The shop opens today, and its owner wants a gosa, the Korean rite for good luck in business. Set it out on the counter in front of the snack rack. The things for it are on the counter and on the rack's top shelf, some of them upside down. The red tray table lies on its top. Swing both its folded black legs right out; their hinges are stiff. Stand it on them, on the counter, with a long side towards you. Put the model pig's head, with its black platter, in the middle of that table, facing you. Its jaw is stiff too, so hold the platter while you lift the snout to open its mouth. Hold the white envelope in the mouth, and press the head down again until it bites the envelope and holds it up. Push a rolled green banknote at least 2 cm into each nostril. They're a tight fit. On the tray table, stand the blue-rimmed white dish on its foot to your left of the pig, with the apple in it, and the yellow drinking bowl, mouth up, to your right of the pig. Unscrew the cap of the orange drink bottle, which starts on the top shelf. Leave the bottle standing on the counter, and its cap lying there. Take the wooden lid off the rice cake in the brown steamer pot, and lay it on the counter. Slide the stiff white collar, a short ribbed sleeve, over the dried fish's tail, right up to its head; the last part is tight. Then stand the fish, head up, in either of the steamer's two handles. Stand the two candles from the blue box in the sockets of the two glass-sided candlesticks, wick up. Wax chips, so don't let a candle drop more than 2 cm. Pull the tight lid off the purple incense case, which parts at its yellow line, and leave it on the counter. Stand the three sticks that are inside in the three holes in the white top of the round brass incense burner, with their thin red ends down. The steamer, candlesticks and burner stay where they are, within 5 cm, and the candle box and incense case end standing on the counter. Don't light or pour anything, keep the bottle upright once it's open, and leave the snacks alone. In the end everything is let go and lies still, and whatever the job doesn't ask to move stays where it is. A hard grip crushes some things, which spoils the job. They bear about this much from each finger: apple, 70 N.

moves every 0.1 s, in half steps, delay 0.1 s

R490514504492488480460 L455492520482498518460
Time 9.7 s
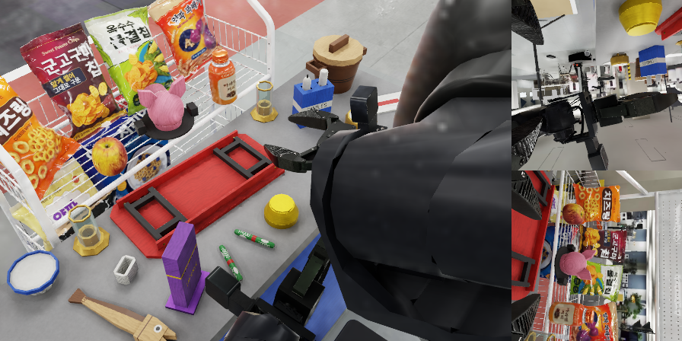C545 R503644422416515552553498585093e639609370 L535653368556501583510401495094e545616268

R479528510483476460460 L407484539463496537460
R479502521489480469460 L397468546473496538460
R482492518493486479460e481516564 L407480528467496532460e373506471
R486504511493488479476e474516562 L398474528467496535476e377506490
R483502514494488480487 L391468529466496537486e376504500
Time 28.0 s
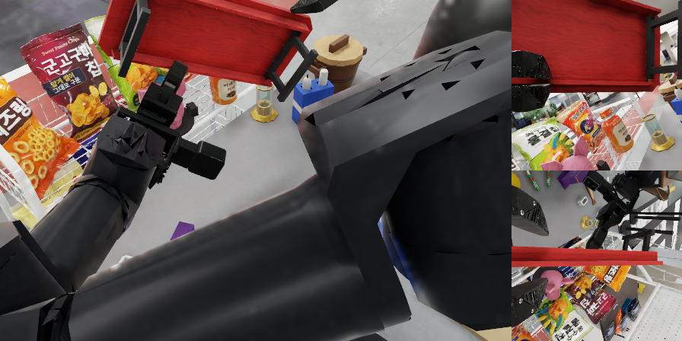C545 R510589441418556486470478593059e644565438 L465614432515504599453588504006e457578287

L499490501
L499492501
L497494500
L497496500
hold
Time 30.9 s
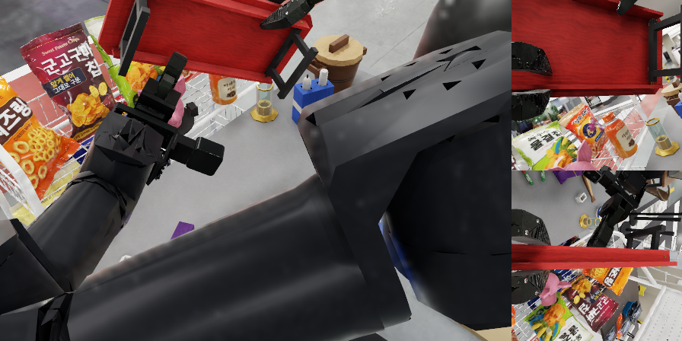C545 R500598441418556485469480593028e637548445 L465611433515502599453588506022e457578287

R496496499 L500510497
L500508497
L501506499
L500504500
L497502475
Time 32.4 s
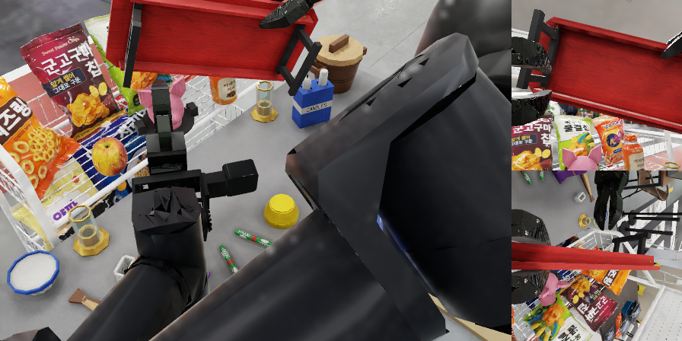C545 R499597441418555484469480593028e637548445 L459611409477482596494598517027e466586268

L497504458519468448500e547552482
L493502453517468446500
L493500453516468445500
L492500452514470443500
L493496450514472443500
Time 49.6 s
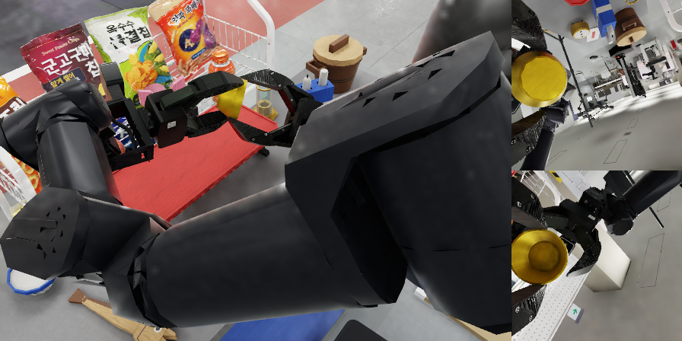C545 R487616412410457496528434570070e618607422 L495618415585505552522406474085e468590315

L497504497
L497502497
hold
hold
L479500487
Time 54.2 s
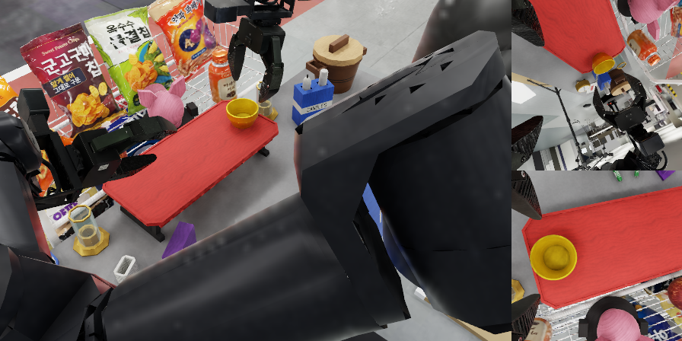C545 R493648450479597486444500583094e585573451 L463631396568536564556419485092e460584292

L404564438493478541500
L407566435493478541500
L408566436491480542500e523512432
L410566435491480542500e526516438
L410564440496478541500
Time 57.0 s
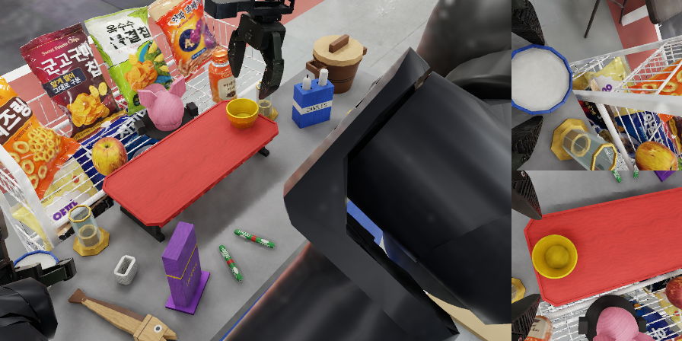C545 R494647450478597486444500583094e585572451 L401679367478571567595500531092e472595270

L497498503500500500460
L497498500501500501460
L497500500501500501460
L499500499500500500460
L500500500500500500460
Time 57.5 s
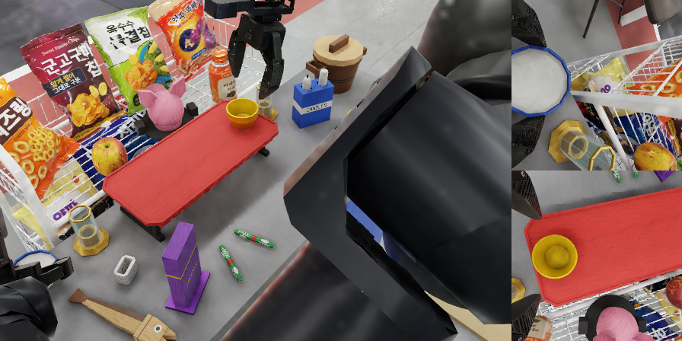C545 R494647450478597486444500583094e585572451 L400679367478570567595500531084e472595270

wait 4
L503464503
L504430504500498500490
L511394517501494501490
L525386526501490501490
L547388544503486503490
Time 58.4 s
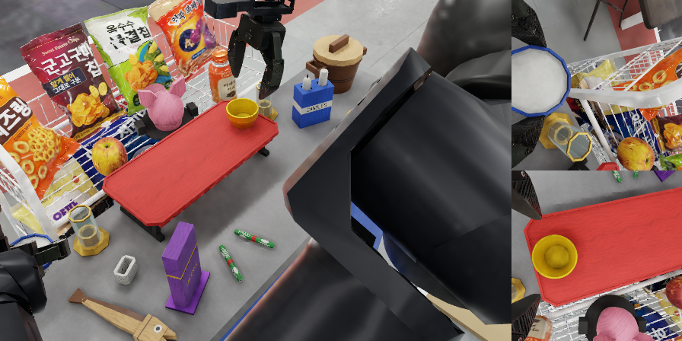C545 R494647450478597486444500583094e585572451 L403665369476571566594500535084e471592266

L558398550501480501490
L580428567503476500490e530556535
L590450579504472501490e549588567
L606480587506472497490
L602494585506470497490
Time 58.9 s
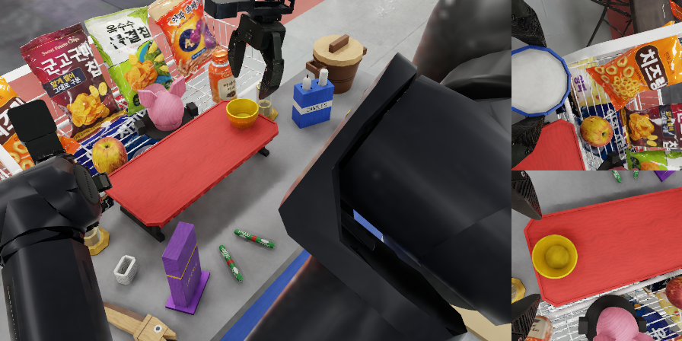C545 R494647450478597486444500583094e585572451 L420647383459571557583502556084e478601272

L603514584503470497490
L604528582503472497490e602568599
L578546558503482497490e576542560
L551562534501490496490
L516550507499494499490
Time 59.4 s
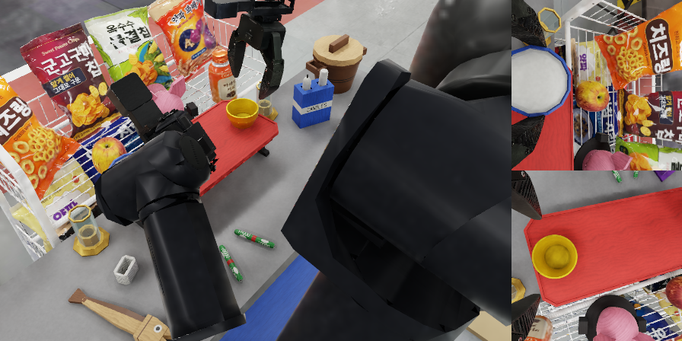C545 R494647450478597486444500583094e585572451 L441653401447570548567500574084e496617292

L513530504
L500516500
L500516497e484494490
L499508499500500500514e483494491
L499506499497500500510
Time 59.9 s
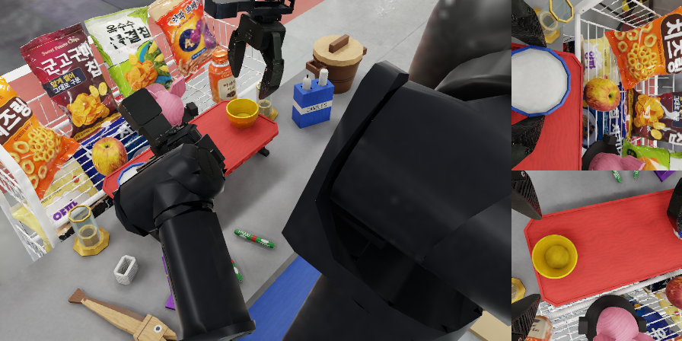C545 R494647450478597486444500583094e585572451 L443659402447570547566499575084e498618292

L500504497497500500509
L500500500500500500505
hold
hold
hold
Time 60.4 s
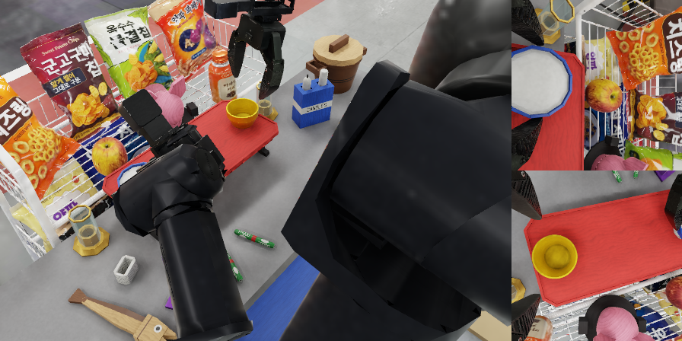C545 R494647450478597486444500583094e585572451 L443660401447571546566500575093e497617292

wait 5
L517472486
L537444472500504500500
L496468518501514499500
L446508565500520500500
L419520580499518504500
L422522586500520503500
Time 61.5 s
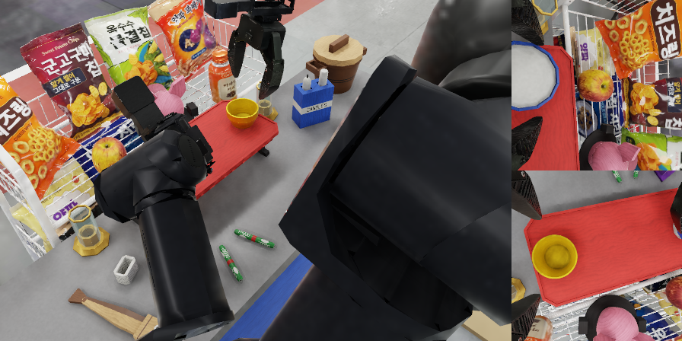C545 R494647450478597486444500583094e585572451 L440656407452571552573499568093e491614295

L422526586499520501500
L421524585499520501500
L453510552499512501500
L480496514
L501498504
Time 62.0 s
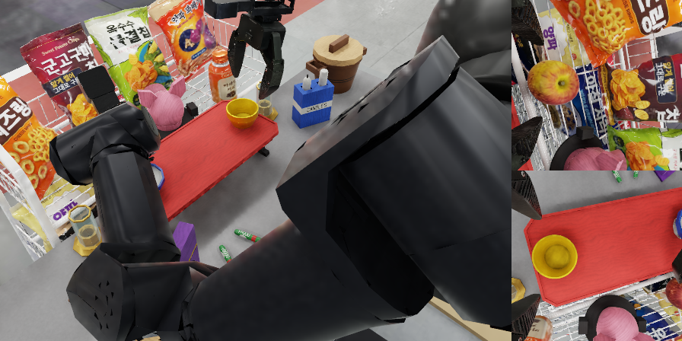C545 R494647450478597486444500583094e585572451 L425662424460571558582500557093e478603309

hold
hold
L493516513
L484530524
L480536525
L479536527
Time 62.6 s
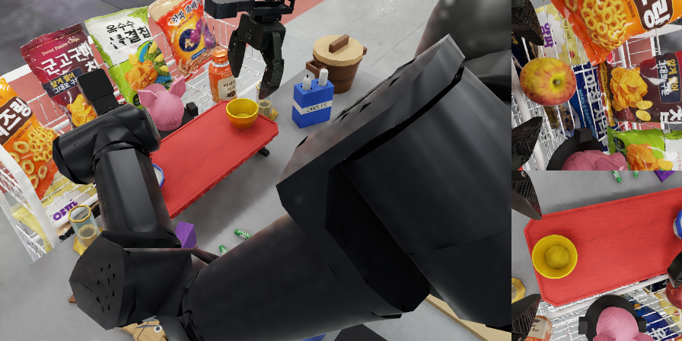C545 R494647450478597486444500583094e585572451 L423666427461571559583500556093e478602313

L484524518
L490514513
L494504508501500501460
L499500504501500501460
L500498500500500500460
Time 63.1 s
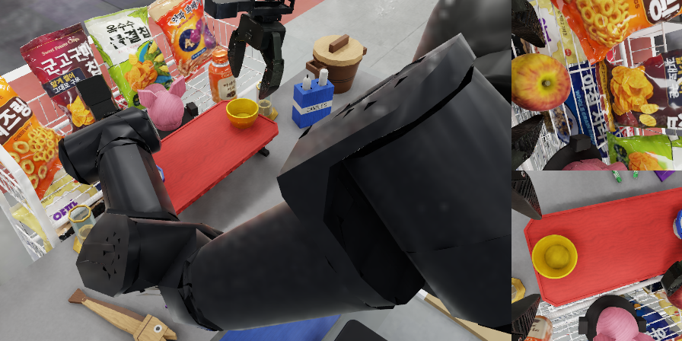C545 R494647450478597486444500583094e585572451 L420671431460571559583500556082e479600319

L501500499500500500460
L501502499500498500460
L500502500500498500460
L500502500500500500460e493494499
Le493494499
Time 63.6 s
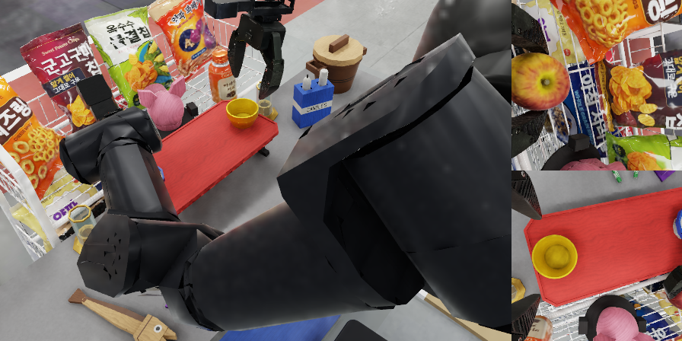C545 R494647450478597486444500583094e585572451 L420670431460570559582500557070e479600319

hold
hold
hold
hold
L500472497
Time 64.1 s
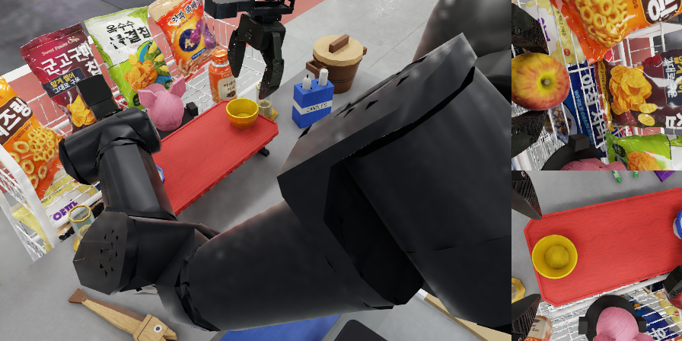C545 R494647450478597486444500583094e585572451 L420670431460570559583500556070e478600318

L500442497
L494408494
L494392489
L511400466
L533414448
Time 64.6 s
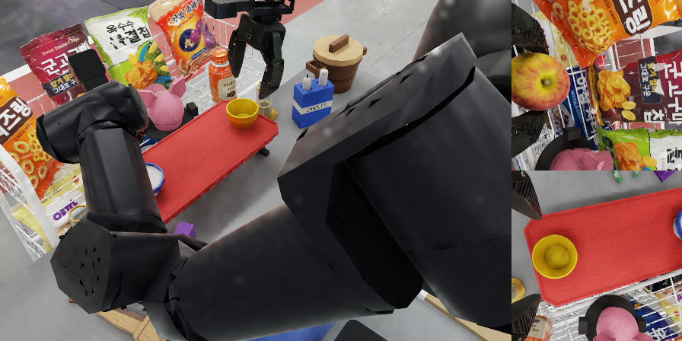C545 R494647450478597486444500583094e585572451 L422654427460571558583500556070e475599312

L555448431
L567466425
L574484421
L575488422
L555510442
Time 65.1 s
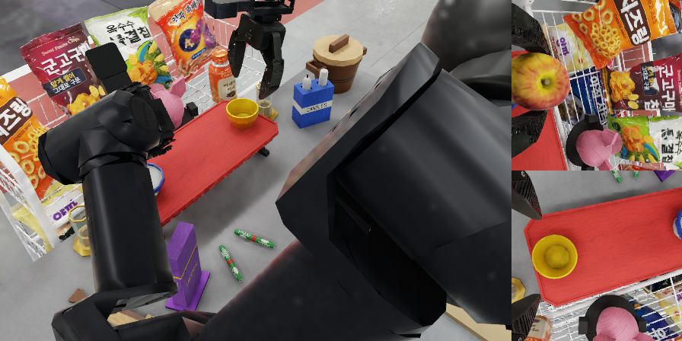C545 R494647450478597486444500583094e585572451 L437644409460571558583500557070e479607295

L535532465
L516530482
L507520496e514508492
L499510501e510506499
L500508500
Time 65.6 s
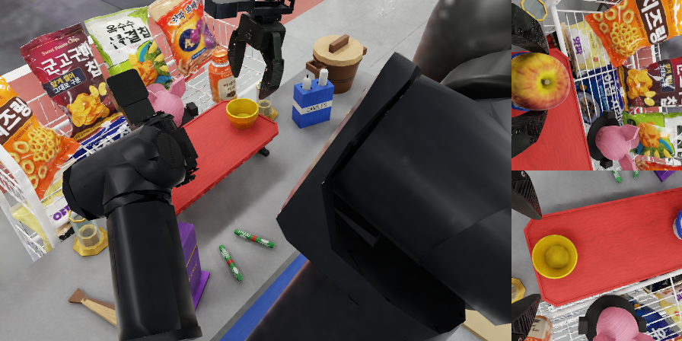C545 R494647450478597486444500583094e585572451 L444650402460570559583500556070e485610286

L501506499500500500524
L501506499500500500524
L501506499500500500522
L500500500500500500512
hold
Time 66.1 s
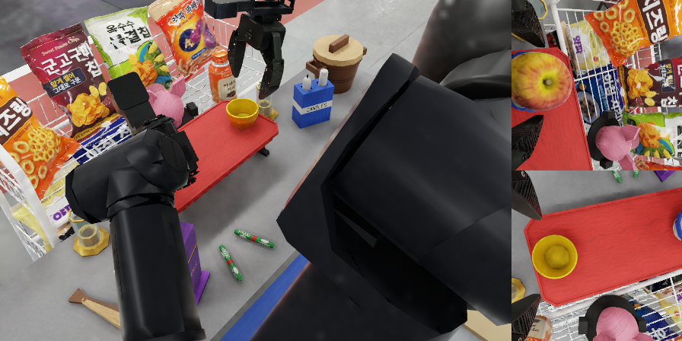C545 R494647450478597486444500583094e585572451 L444651403460570559583500556091e486611286

hold
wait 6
R475506506501522513500 L510484484
R449514511503544525500 L521466470
R442518501500550528500 L524456465
R443518500499550530500 L523458463
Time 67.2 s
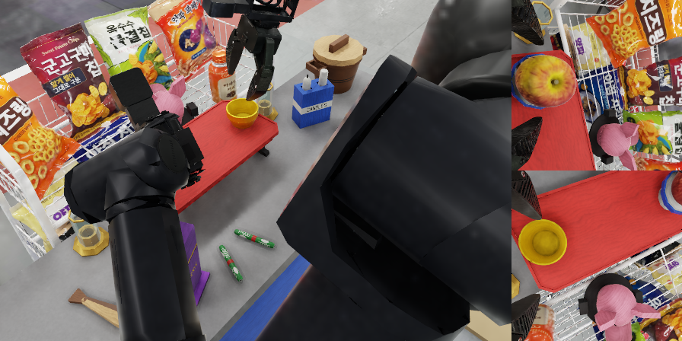C545 R487649454465594495463491593094e585580447 L447646399460570559583500556094e486611284

R443518500499552530500 L511476480
R448522501497552528500 L501494493
R446522503497552528500
R448522507499552530500
R449524503497552528500
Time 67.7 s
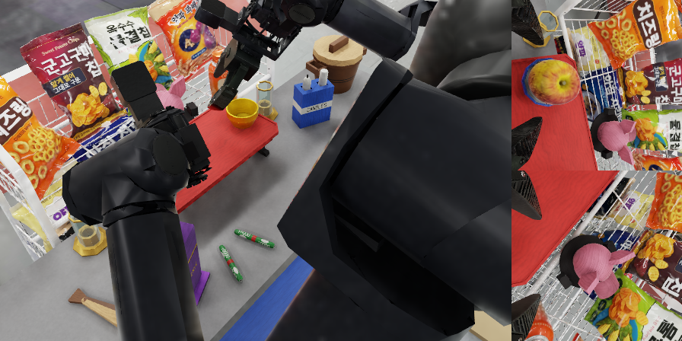C545 R470652456443580520513484598094e579605425 L449642395460570559583500556094e487611281

R452528506497552528500
R449528506499552530500
R453532507499552527500
R453530507499552527500
R452530511500552525500
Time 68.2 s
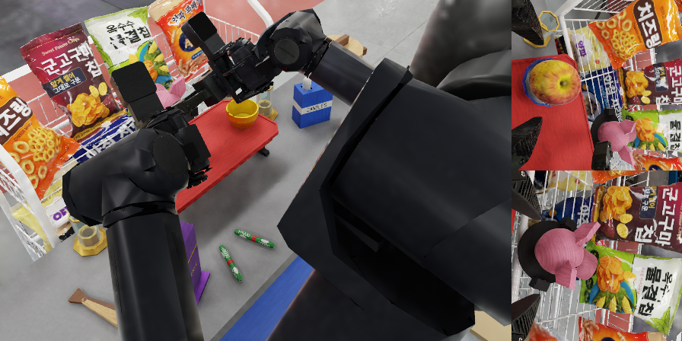C545 R456655460440562551561494579094e571615401 L449642395460570559583500557094e487611281

R469524497499526513500
R492514491
R500502500
hold
hold
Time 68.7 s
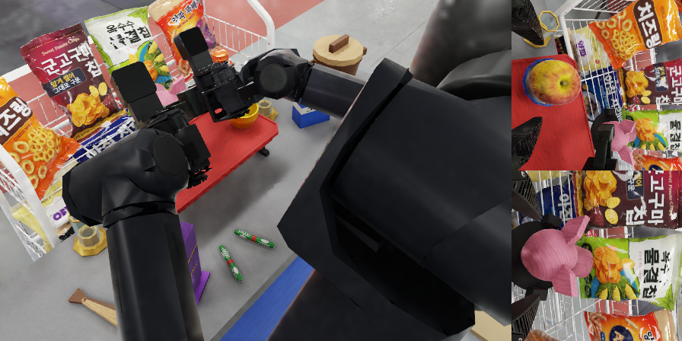C545 R451659460445558560574500568094e569614401 L449642395460570559583500556094e487611281

R484516513
R472530525
R469538531
R469538531
R477528523
R487516513
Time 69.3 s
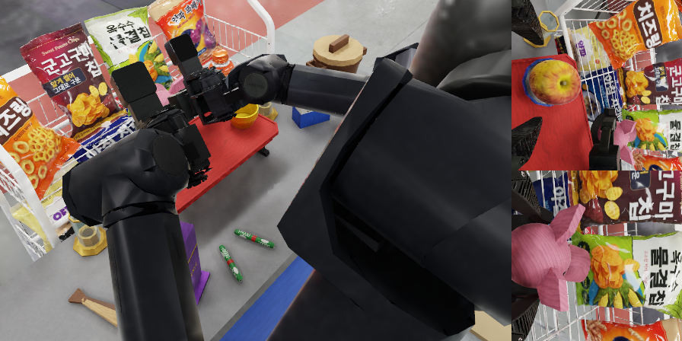C545 R444666467444557560574500568094e562609406 L449642395460570559583500556094e487611281

R493508501500500500460
R496504499500500500460e499492513
R497502497500500500460e500494511
R501500501501500499460
R501500501501500499460
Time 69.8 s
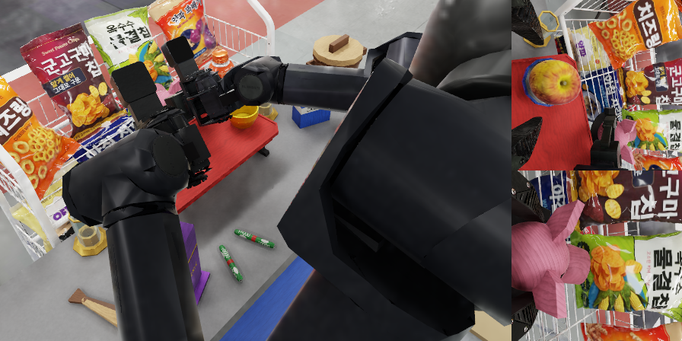C545 R443667468445558560574500568083e560607408 L449642395460570559583500556094e487611281

R501500501501500499460
hold
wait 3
R500496500
R500490500
R500478500
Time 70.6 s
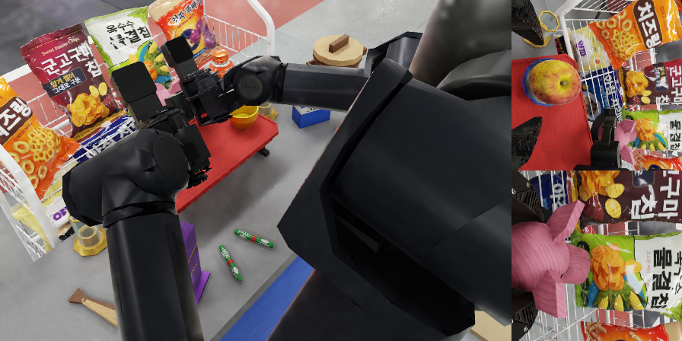C545 R443667468445558561574499567083e560607409 L449642395460570559583500556094e487611281

R497466500e511494528
R496448499e515492535
R494434500
R494426489
R503424486
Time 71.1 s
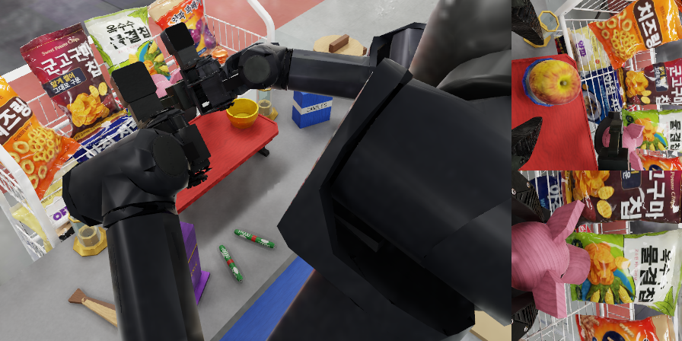C545 R445659467446559561574498567083e563606414 L449642395460570559583500556094e487611281

R501452493e517498520
R496478499e507494516
R496490499
R493490499
R494490500
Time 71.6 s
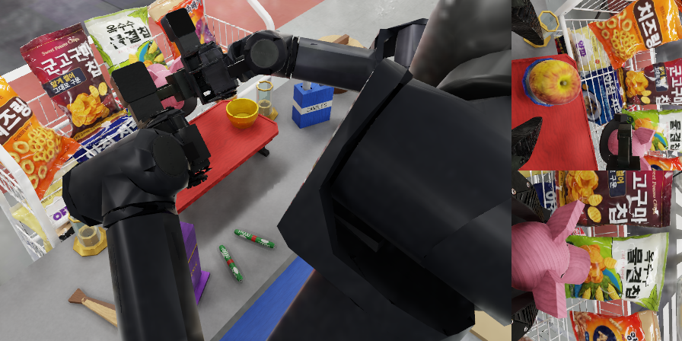C545 R446652466446558561574499567083e566606416 L449642395460570559583500556094e487611281

R494490500
R496492499
R497494500
R497496500
hold
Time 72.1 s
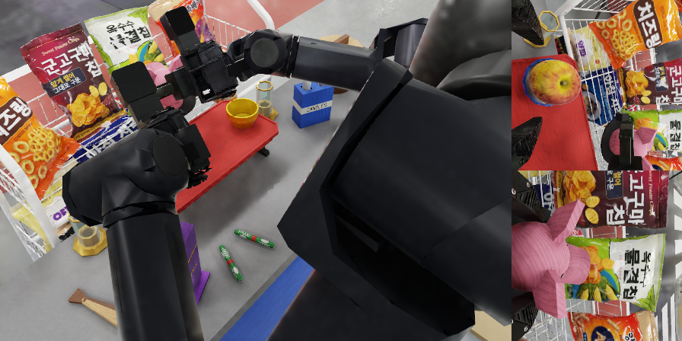C545 R445651466445558561574499568083e566606417 L449642395460570559583500556094e487611281

hold
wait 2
R504490482499478501490 L527484496497524500491
R510478465499454501490 L552468490494546500491
R520472463503448500490 L547454487496552504493
R518472456503448500490 L548454489497554503500
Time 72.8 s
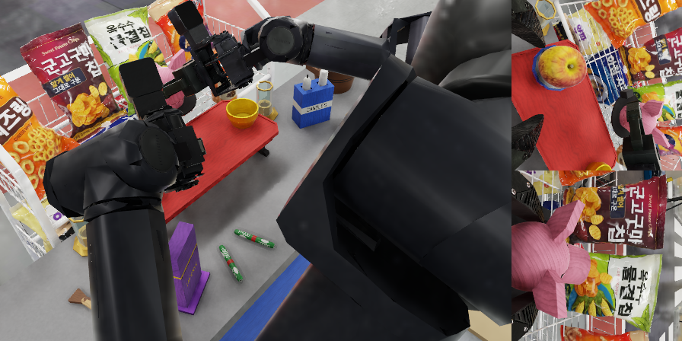C545 R446648462433557547558501582083e574604423 L457638394475572565593500536087e481606278

R517474452500448500490 L550456487494552503500e427418472
R516472456500448500490 L550456487496552504500e428410479
R517472460501448501490 L550456487496554504500
R520474460503448500490 L548456486496554504500
R523478458503450500490 L548456489496554504500
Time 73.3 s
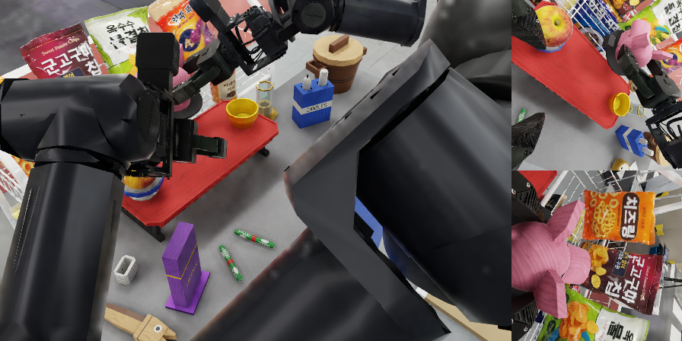C545 R451641449418557508511502599083e587596438 L473628390510575566599499486085e466588272

R524476453501450501490 L550458490496552504500
R528480449501448501490 L527474496499530504500
R531482449501448501490 L501492501500508503500
R538486448500450500490
R543490446501450499490 Le494486497
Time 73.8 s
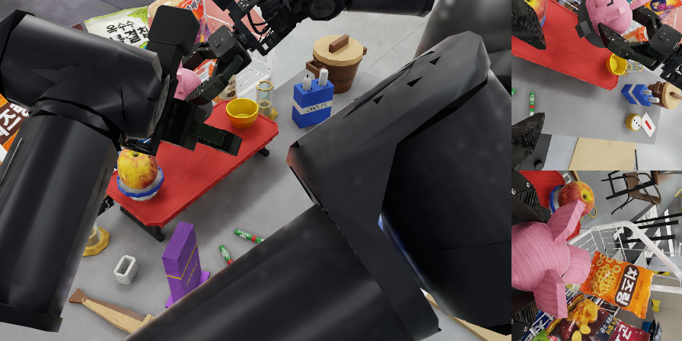C545 R458635434424556468462502593083e591586445 L481622388527577558591499458085e459577273

R547494439503450500490 L497498503e494484497
R550496434500450500490 L494498500
R555498431499450499490
R554498432500450500490
R554496429499450501490
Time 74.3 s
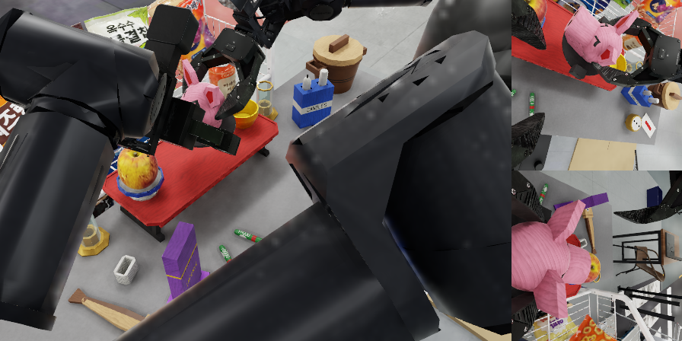C545 R472633415448556436423501564083e590582447 L481622388527576558591500458085e459576273

R552496428499450501490
R552498428500448500490e469514489
R552496428500448500490e462516484
R524496459497474500490
R503500492 Le497490497
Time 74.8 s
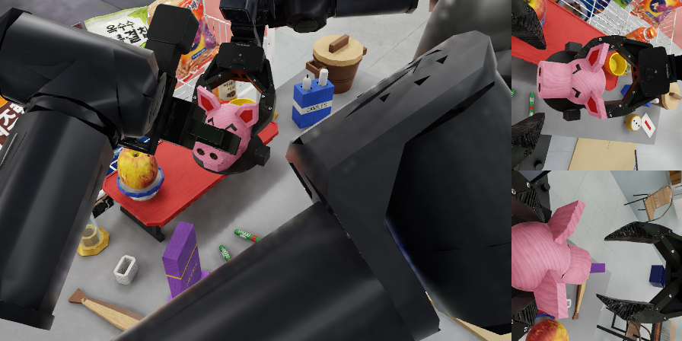C545 R486632397482556419403500522083e584583446 L481622388527576558591500458085e459575273

R499502504 Le496490499
hold
hold
hold
hold
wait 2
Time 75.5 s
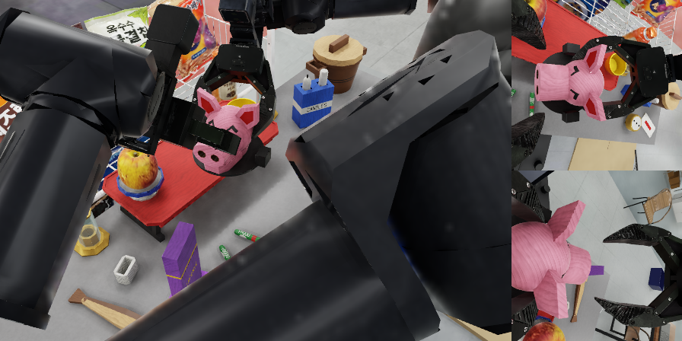C545 R486632396482555419402501522083e583584445 L481622388527576558591500458085e458574273

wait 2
L507516513
L513530524499500501500
L520540528
L518540527
L516530518
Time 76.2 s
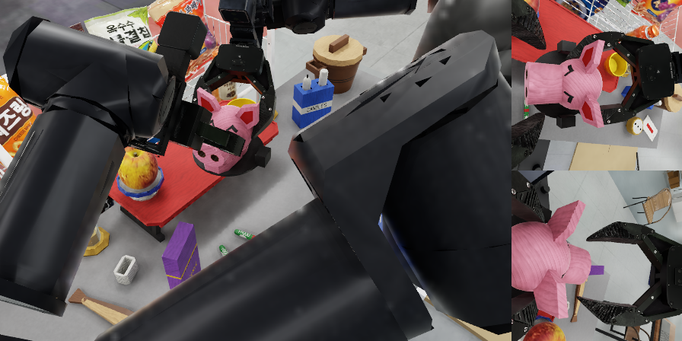C545 R486632397482555419402501522083e583584445 L482627393526577558591501459085e459577277

L513520513
L506510506497500500460
L504504501497500500460
L501500501500502500460
L500500500500500500460
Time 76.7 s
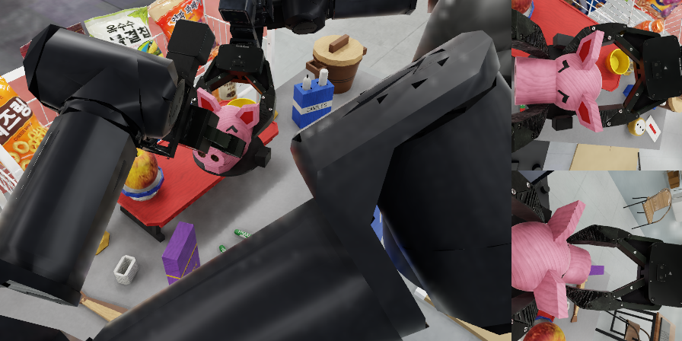C545 R486632397482555419403501522083e583584445 L484631395526578557591500458060e459580280

L501500499500500500460
L501500499500500500460
L500500500500500500460
hold
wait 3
R500500500501500501514
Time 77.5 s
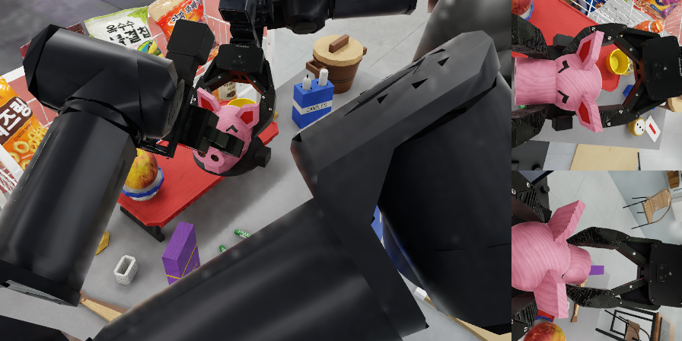C545 R486632397482555419403501522083e583584445 L484631395526578557591500458057e459580280

R500500500501500501511
R500500500500500500509
R503504500500500500506 L501496504
R503504500 L503496503
R503504500 L503496503
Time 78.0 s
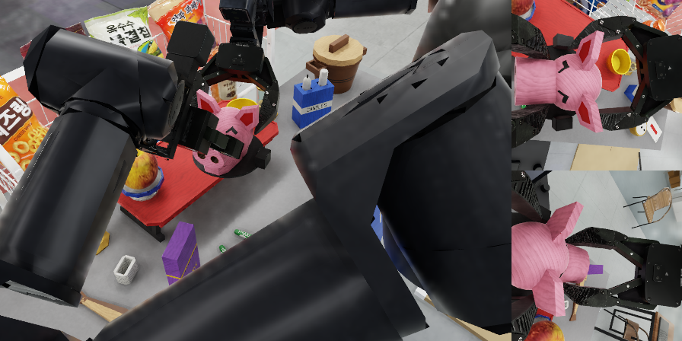C545 R486631397482555419402500522093e583584445 L484631395526578557591499459057e459580280

L500498503
hold
R506486523
R511468548
R508456565
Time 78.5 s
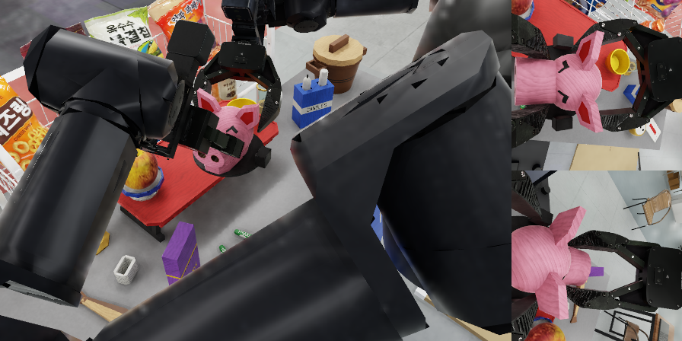C545 R488630399483555418402501521094e584583446 L484631395526578557591500459057e459580280

R506456565
R501494581514520494460
R494530599527538487460
R498542600530542485460 L494494514500478500490
R498542595528542486471 L491490528500454500490
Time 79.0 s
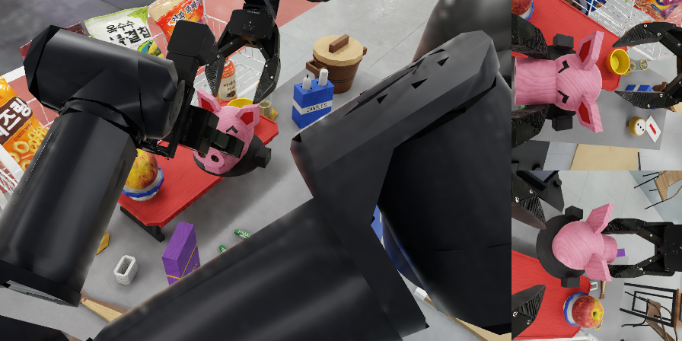C545 R488630421472566431408503540067e590576450 L483631395524578558592500462057e460581281

R500544596531542486487 L497488537503448497490e532564550
R500544596531542486495 L497492537504446496490e527546541
R500522551517522492500 L489502534500440497490
R501504510 L491508534500438497490e531544540
L496520533497436497490
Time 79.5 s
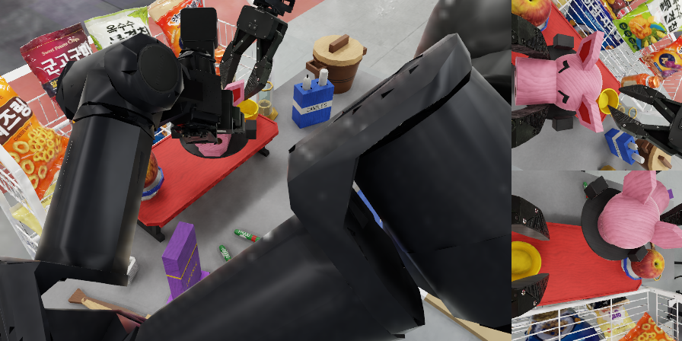C545 R488639441462582457425500566047e595573452 L480628404495576565600502506057e467594291

L501534527496440496490
L508544528499450496490
L501550530499450499490
L503560528499450499490
L506564531499450499490
